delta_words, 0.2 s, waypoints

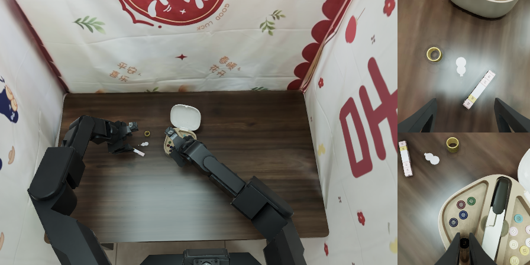R -70 1191 456, -41 82 39, 69 0 73, 9. L -244 1196 486, 50 86 10, 20 0 -98, 59. Camera 1254, 1 91 40, 100 -1 0

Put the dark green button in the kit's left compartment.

R up 1 away 1 tipaway 1 close 5 L right 0 open 1
